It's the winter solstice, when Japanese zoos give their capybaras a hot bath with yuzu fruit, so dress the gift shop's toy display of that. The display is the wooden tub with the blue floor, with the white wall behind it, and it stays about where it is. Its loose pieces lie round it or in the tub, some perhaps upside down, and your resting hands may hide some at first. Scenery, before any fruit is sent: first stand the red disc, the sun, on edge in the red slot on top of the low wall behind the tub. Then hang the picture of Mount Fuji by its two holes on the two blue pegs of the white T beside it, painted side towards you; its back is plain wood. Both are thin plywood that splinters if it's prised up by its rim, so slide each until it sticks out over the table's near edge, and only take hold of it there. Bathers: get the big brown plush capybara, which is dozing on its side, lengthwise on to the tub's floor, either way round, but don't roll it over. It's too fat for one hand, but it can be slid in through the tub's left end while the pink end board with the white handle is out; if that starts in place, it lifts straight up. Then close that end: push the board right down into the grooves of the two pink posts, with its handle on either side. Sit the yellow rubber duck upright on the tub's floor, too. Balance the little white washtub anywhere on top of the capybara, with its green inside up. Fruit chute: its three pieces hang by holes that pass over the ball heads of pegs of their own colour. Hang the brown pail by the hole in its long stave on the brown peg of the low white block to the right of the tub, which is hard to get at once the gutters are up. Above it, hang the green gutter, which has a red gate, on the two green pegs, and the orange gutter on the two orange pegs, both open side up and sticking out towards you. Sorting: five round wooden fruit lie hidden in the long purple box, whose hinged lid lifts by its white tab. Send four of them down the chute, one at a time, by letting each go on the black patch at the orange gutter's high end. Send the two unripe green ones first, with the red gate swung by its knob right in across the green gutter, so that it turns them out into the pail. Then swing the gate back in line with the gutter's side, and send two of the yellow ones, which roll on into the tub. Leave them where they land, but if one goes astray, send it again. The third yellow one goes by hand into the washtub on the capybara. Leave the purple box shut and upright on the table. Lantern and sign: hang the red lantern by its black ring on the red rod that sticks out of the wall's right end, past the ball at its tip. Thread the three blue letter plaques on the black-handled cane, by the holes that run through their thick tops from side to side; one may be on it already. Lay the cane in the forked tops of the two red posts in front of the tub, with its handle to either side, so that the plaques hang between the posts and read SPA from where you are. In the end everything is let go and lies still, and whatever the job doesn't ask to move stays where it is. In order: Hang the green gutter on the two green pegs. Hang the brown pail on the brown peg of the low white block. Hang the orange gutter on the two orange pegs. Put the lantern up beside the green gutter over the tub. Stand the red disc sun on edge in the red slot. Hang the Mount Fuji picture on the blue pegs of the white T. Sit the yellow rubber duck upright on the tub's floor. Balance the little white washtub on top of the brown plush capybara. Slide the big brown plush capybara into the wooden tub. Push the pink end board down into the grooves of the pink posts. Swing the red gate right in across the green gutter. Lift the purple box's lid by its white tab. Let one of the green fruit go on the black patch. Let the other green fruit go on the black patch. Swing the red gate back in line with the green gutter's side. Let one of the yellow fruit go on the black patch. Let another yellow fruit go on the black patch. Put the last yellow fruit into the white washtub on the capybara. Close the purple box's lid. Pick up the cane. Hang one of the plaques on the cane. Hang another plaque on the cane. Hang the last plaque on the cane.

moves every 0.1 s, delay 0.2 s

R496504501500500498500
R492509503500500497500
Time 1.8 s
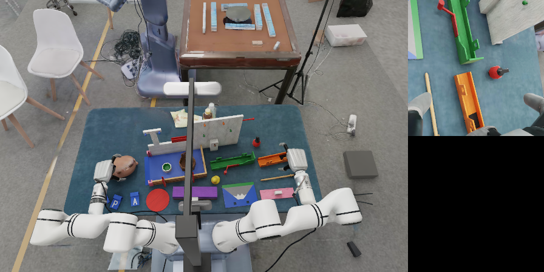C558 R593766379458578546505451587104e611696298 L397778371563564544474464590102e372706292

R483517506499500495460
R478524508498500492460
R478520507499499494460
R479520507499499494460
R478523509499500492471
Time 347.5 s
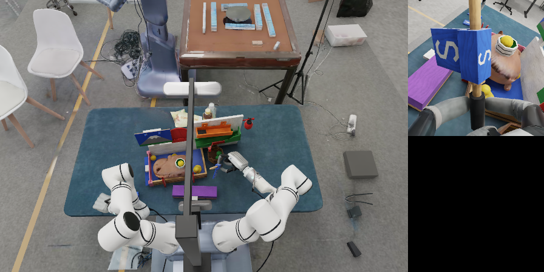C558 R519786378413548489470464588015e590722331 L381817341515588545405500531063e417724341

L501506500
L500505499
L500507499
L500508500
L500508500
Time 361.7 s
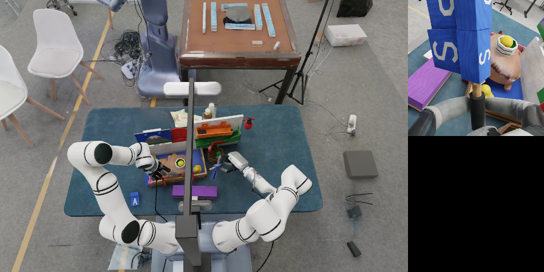C558 R519786378413548489470464588015e590722331 L459769358583556505448574543063e425650326

L467516491501492517500
L479510494500496510500
L480511494500496510500e514508508
L473514495501492513500
L481511494500496510500
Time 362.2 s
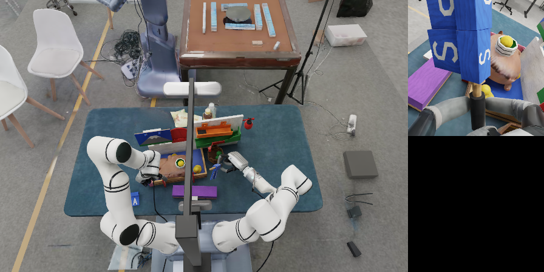C558 R519786378413548489470464588015e590722331 L444776355564574520425557533063e438653330

L482511495501495509500
L475516495502492512500
L480513494500495510500
L481514494501495509500
L477518494503491511500
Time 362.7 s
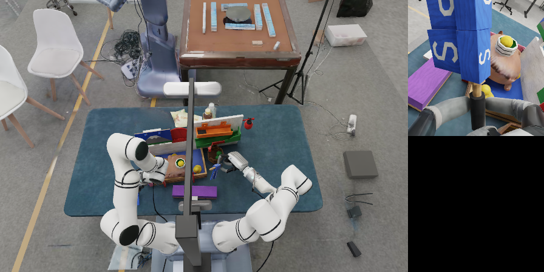C558 R519786378413548489470464588015e590722331 L434783352548583527413543523063e448661336

L481515492501494510500
L482516493501494509500
L478520492503491510500
L481517490502493509500
L481518489501493509500
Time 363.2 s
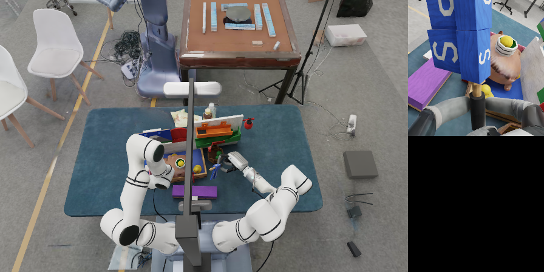C558 R519786378413548489470464588015e590722331 L425791349531588536405528512063e457673340

L478522490503491510500
L481521489502492508500
L483520490502493508500
L483519491503492508500
L484517490503493507500
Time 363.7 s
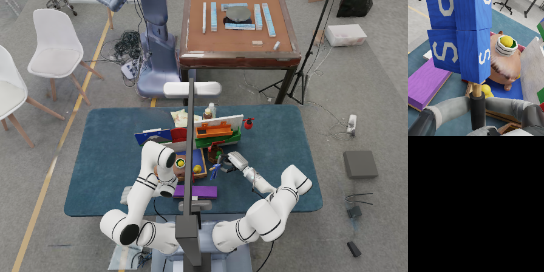C558 R519786378413548489470464588015e590722331 L415802343510590543401512498063e463691342

L487513493502495505500
L489510495501496504500
L491508497502496504500
L493507497502497503500
L494506497501497503500
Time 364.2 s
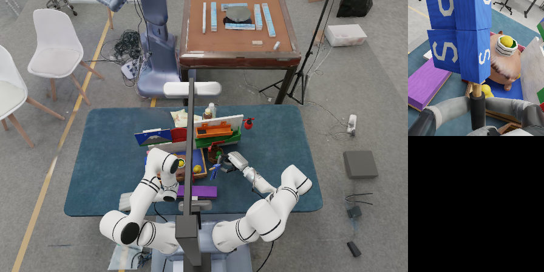C558 R519786378413548489470464588015e590722331 L410808339499589546401504489063e464702342

L494505498501498503500
L495505499501498502500
L494505498501498502500
L494504498501498502500
L497502499
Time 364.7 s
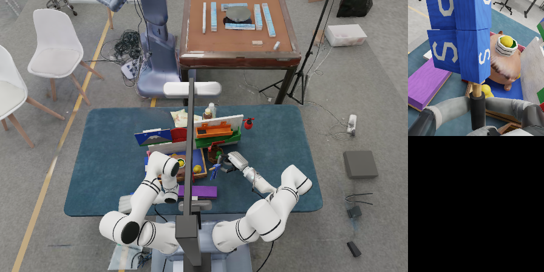C558 R519786378413548489470464588015e590722331 L408811338494588547401501486063e464707342

hold
hold
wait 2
L499501503
L499503505
L499504505
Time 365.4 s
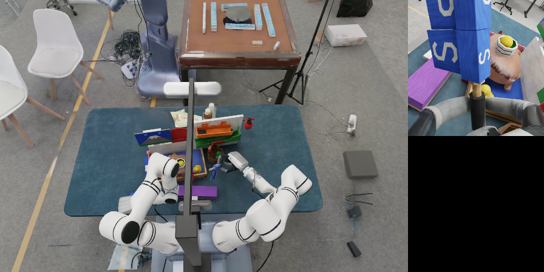C558 R519786378413548489470464588015e590722331 L407812338493588547401500485063e463709342

L499504505
L499504505
L499504506
L499505506
L499505506
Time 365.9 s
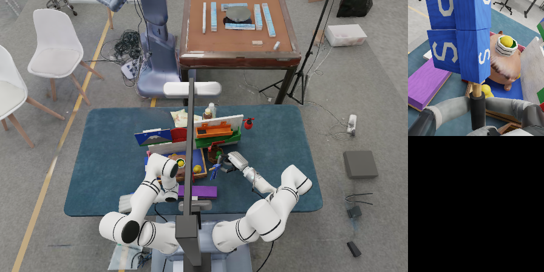C558 R519786378413548489470464588015e590722331 L406814341493588547401500485063e462711342

L499505506e491505503
L499503505e491504503
L500505504
L500506504
L500507504
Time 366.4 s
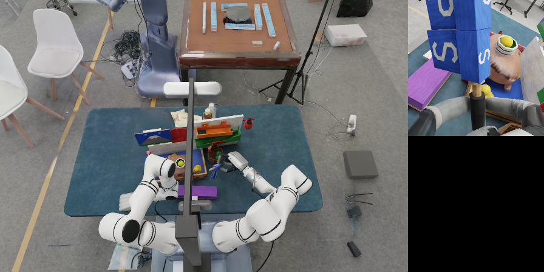C558 R519786378413548489470464588015e590722331 L406816343493588547401500485063e460713343

L499506504
L499506504
L499506504
L500506503
L500507502e491508501
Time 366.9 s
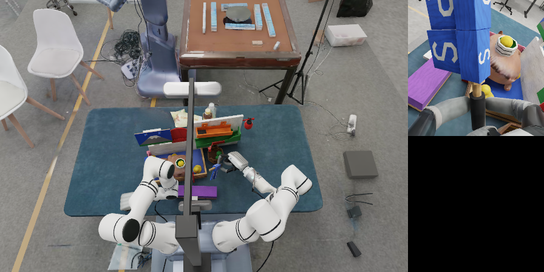C558 R519786378413548489470464588015e590722331 L406820345493588547401500485063e458716343

L499507502e490509501
L500507501
L501505501
L501502501500500500460
L500500501500500500460
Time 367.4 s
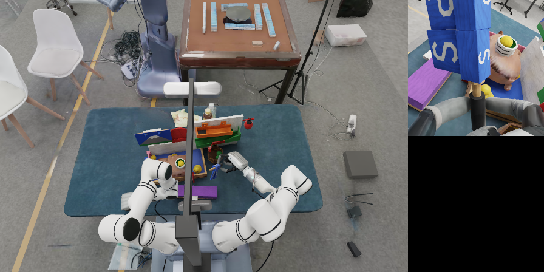C558 R519786378413548489470464588015e590722331 L406823346493588548401500485063e456719343

L500500500500500500460
L500500500500500500463
L500500500500500500463
L500500500500500500463
hold
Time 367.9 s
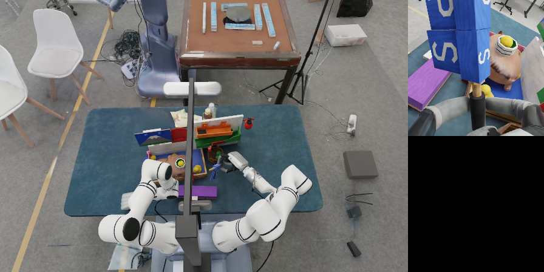C558 R519786378413548489470464588015e590722331 L406822346493588547401500485043e456717343

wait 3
L500496500
L500491500
L503481501500501499490
L506473502499502498490
L513467504498506496490
L520465505498508493490
L529464505496511490490
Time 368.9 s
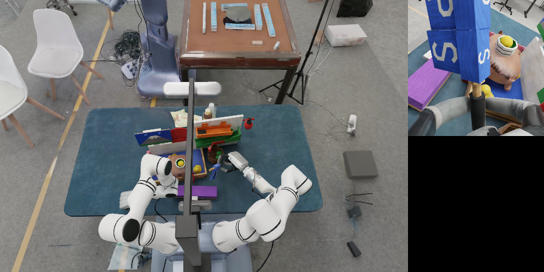C558 R519786378413548489470464588015e590722331 L409811346498589546401503490043e456704344

L534463506496512488490
L537463507496513487490
L537463506495514487490
L536465505496514487490
L536467504496513487490
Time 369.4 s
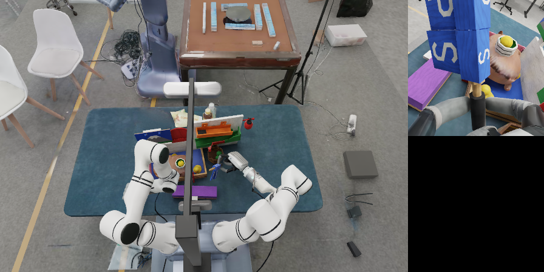C558 R519786378413548489470464588015e590722331 L425793348526590535403524511043e453678342

L535470502496513487490e473458485
L534471503497512486490
L533473500497512486490
L532475499497512486490
L532477497496512486490
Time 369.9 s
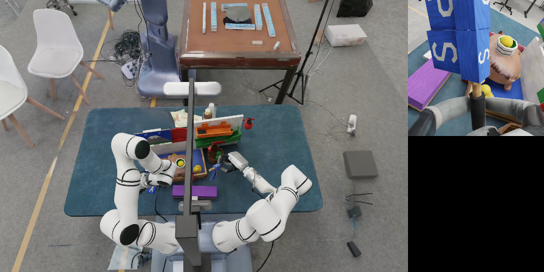C558 R519786378413548489470464588015e590722331 L442778349553583519416546530043e441659335

L531478497496511486490
L531479497497511486490
L531479497497512486490
L530479496497512486490
L530478498497511486490
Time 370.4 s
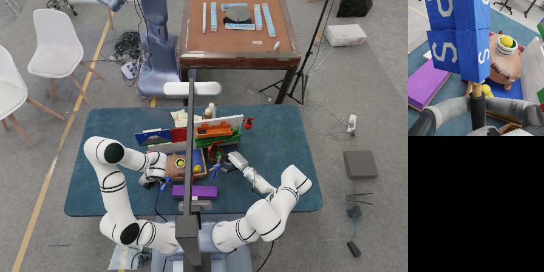C558 R519786378413548489470464588015e590722331 L457768346572569497439566543043e427650326

L529477498498511486490
L528477499498511486490
L526476498498511486490
L527475500498511485490
L526475500499511486490
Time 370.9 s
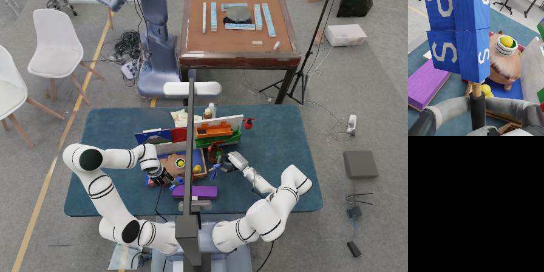C558 R519786378413548489470464588015e590722331 L470757344583550475467580550043e416649321

L525475500499511486490
L524475498499511486490
L523474499498511486490
L523474499498511486490
L523475499498511486490
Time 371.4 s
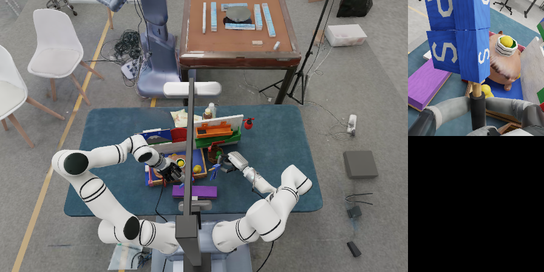C558 R519786378413548489470464588015e590722331 L481746342584531455496585553043e408652320

L523478498498511487490
L522480499498511488490
L519489502499508491490
L514498504499504494490
L509502503499503496490e499515513
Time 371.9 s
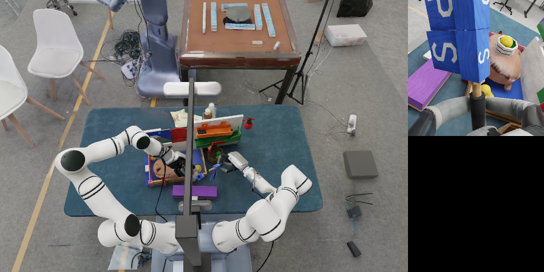C558 R519786378413548489470464588015e590722331 L492736342578512438525584548043e404659325

L506503504e499512510
L504505504
L503506504
L503506504
L504506504
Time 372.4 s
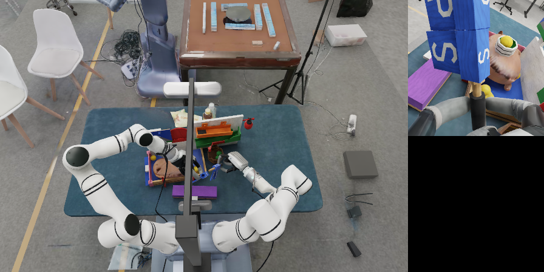C558 R519786378413548489470464588015e590722331 L494738344577510437528584547043e404664329

L503504503
L502501502
hold
hold
hold
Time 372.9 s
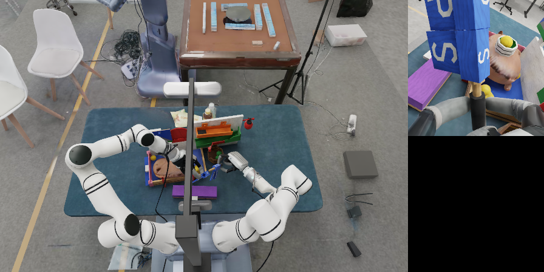C558 R519786378413548489470464588015e590722331 L495739345577510437528583547043e405665331

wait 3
L501500502
L501500503
L502501504
L503501505
L502501504500500499490
L502501504
L502502505
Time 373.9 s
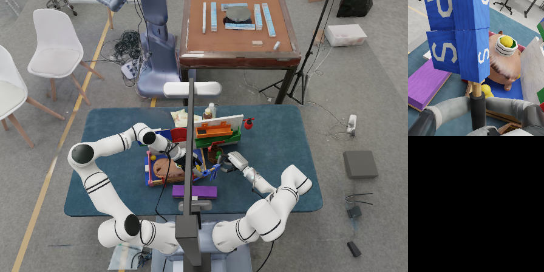C558 R519786378413548489470464588015e590722331 L496740347577509437529583548043e406666332

L502502505
L502504503
L502505503
L502505502
L502505503
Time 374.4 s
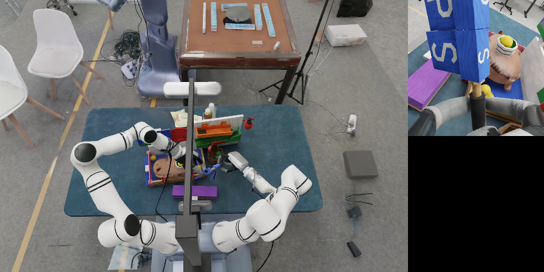C558 R519786378413548489470464588015e590722331 L497741349577509437529583547043e407668334

L502506503
L502506504
L502506504
L502506504
L502505503
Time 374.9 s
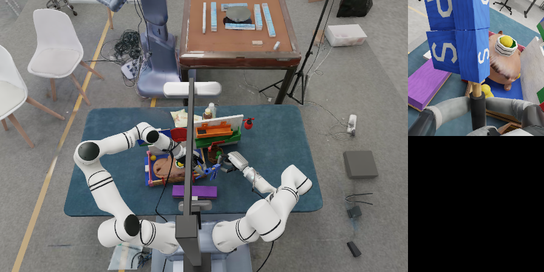C558 R519786378413548489470464588015e590722331 L498744350577509437529583547043e408669336

L502505503
L502505504
L502505504
L502505503
L502506504
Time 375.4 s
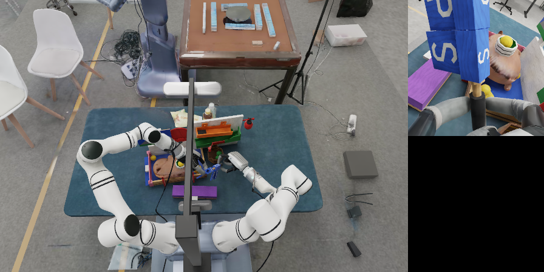C558 R519786378413548489470464588015e590722331 L499747352577509437529583547043e410672338

L502506503
L502505503
L502505503
L502505503
L502506504
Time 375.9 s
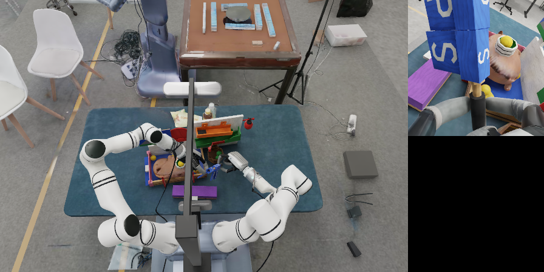C558 R519786378413548489470464588015e590722331 L500749353577509437529583547043e411673339

L503506504
L502505503
L502505503
L502506504
L501504502
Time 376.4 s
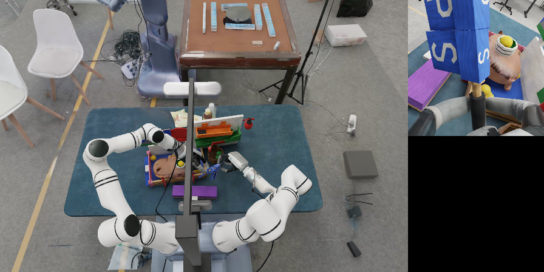C558 R519786378413548489470464588015e590722331 L501752355577509437529583547043e412675340

hold
hold
hold
L500500500500500500521
L500500500500500500521
L500500500500500500517
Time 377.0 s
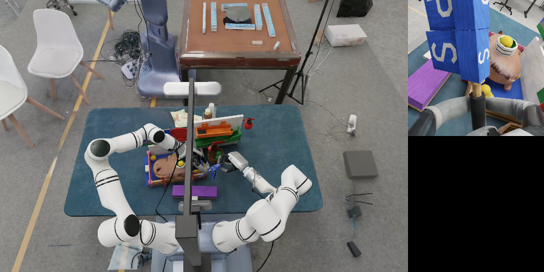C558 R519786378413548489470464588015e590722331 L502753356577509437529583547043e413676341

L500500500500500500506
hold
hold
hold
hold
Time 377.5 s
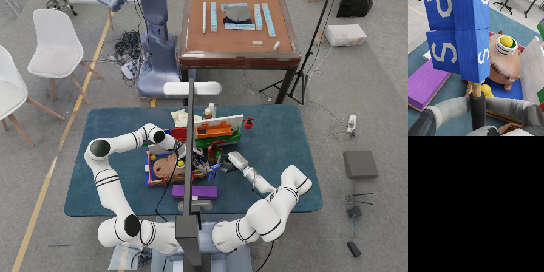C558 R519786378413548489470464588015e590722331 L502753356577509437529583547051e413676341

hold
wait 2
L497499503
L494499507
L487496516
L482494522
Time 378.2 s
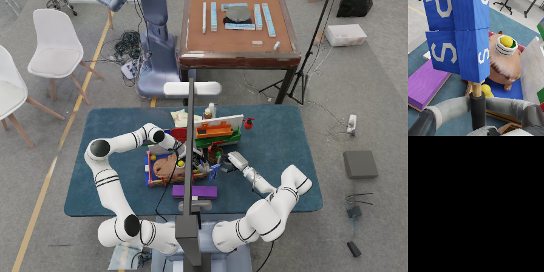C558 R519786378413548489470464588015e590722331 L500753357577510437529583548051e412677341

L474495522499497501500
L470496517498496502500
L465499507498496503500
L464501500499495504500
L467503495499495505500
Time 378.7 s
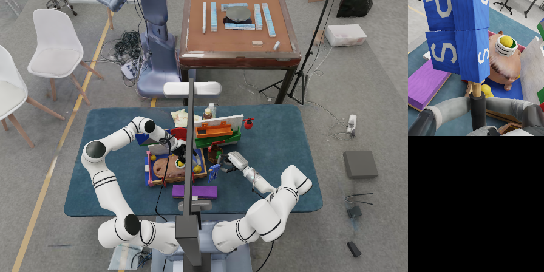C558 R519786378413548489470464588015e590722331 L487751365579511439525584548051e407678339

L467504494499495506500
L465504493498495506500
L463504492498494506500e481494483
R499500500 L463505491498494506500e481494482
R498500500500498499490 L464505491499495506500
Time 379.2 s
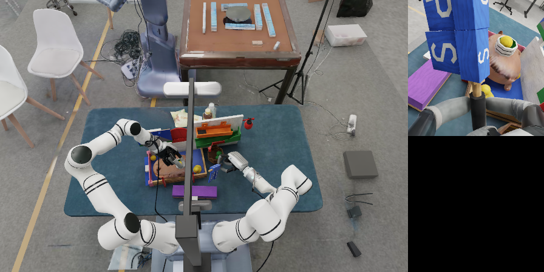C558 R519786378413548489470464588015e589722331 L470753362583517446512587547051e399673331

R498499500501497499490 L465504492499495506500
R497498500502495498490 L463506493499494506500
R495498499502494497490 L463507493498494506500
R494498500502493497490 L463507493498494506500
R493498499502491496490 L464507493498495506500
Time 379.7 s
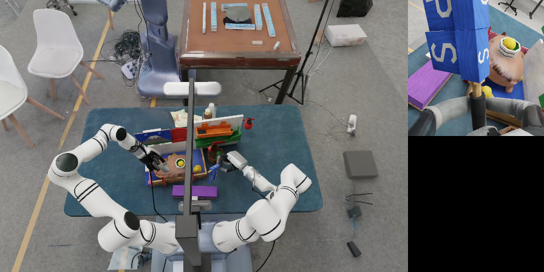C558 R517786377415550485463463585015e588720333 L452756358585525453499589546051e393669323

R492497500504489495490 L463509493498495506500
R491496500504489495490 L464509493499494506500
R491497500504489495490 L464509493499494506500
R490497499504488495490 L464510494499495506500e491502488
R490497499504488495490 L465510495498495506500e491503490
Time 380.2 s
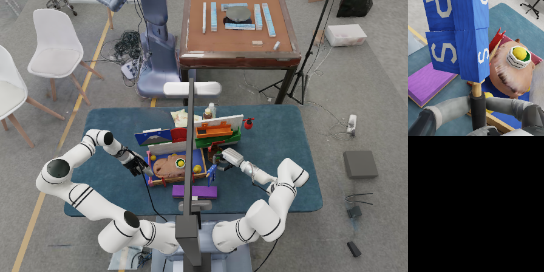C558 R513784377423558472444462574015e584715338 L433761354586533461485589543051e389667316

R491496500504488495490 L465510495498494505500
R491496500504488494490 L465511496499494505500
R491496500504488494490 L463512496499494506500
R490497500504488495490 L464511497499494506500
R490497500504488495490 L464511496499494506500
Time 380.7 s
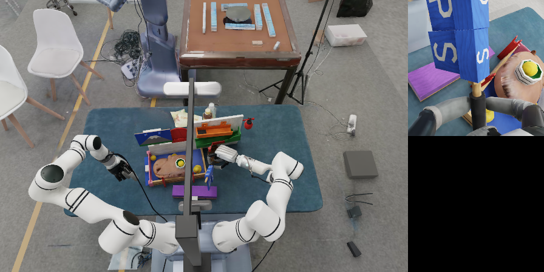C558 R508782376436566461427463557015e578711343 L415766351585541467473588539051e386668312

R490496499504488495490 L464511496499494506500
R488495499504486494490 L464511496499494506500
R487495499505484494490 L464512496498495506500
R490496500504489496490 L476509497499496504500
R490497498504488495490 L491504498
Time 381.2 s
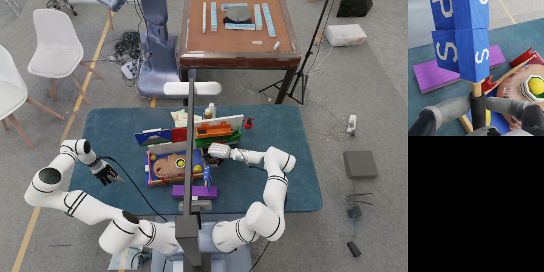C558 R503780376451574454414467538015e571708347 L399771349583548473461586534051e384669310

R488496497505485493490
R484494497507482493490
R485496496507482493490
R485497494508482493490
R485497493508483493490
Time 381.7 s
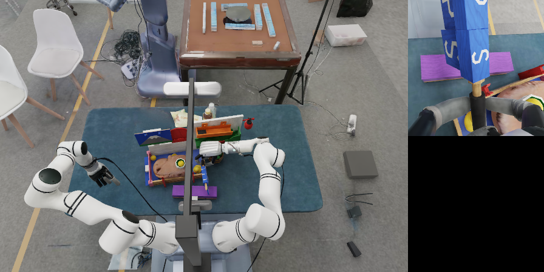C558 R496778375475584451403476508015e559705351 L397772349583549475460585533051e384670310

R485497491508483493490
R485498490508483492490
R485499488508483492490
R485499488509483493490
R485500488509483493490
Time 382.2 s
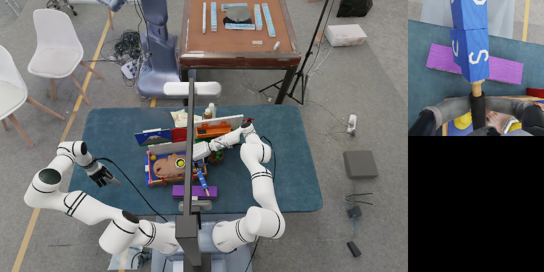C558 R489777370498591459403488480015e547702352 L397772349583549475460585533051e384670310

R485499488509484493490
R485499488509483493490
R486499489509484492490
R486500488509484492490
R486500488509483493490
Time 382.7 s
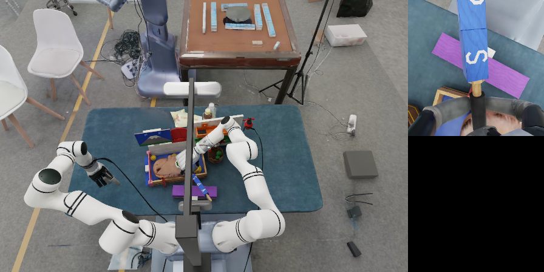C558 R481776364521595479414508449015e532695350 L397772349583549475460585533051e384670310

R485500488509483493490
R485500488509483493490
R485499488509483493490
R486500489509484492490
R486499488509484492490
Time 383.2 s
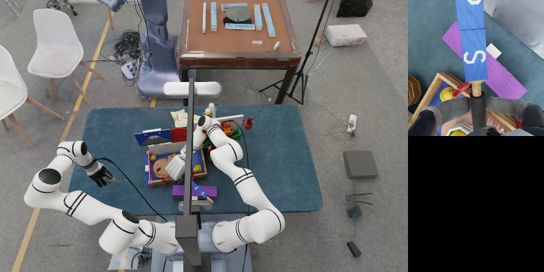C558 R475776358534594500432525431015e519692345 L397772349583549475460585533051e384670310

R486500488509483493490
R485500490509483494490
R485501492510484494490
R485502494511484495490
R484503496511484496490
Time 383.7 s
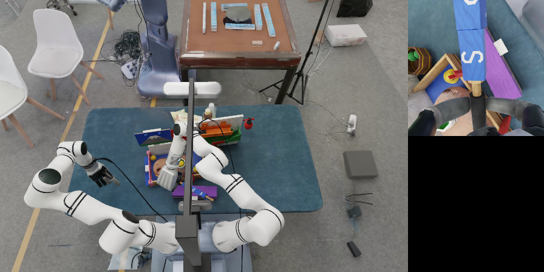C558 R466776353541586529460546421015e506693336 L397772349583549475460585533051e384670310

R484504499511484498490
R484505501511484499490
R483506504512485500490
R482507506513485501490
R482507507513485501490
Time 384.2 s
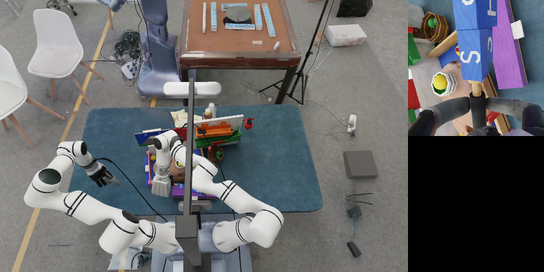C558 R458779353530577556484562424015e497694327 L397772349583549475460585533051e384670310

R483507509512485502490e489493483
R482508509512485502490
R483508508513486502490
R482507508513485503490
R483507508512485502490
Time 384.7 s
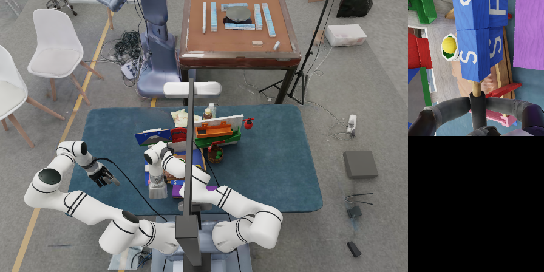C558 R448783357509563577500578437015e492691318 L397772349583549475460585533051e384670310

R484508509512486502490
R485510509512486502490
R493506506507492501490
R495506506505494501490
R495508508506493501490
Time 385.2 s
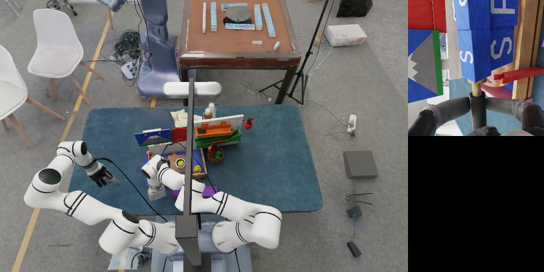C558 R442786360490549586509587451015e489690312 L397772349583549475460585533051e384670310

R496509508506494501490
R497506505503496501490e501500502
R498504505503497501490e502499504
R499505505503497501490
R499505505502497501490
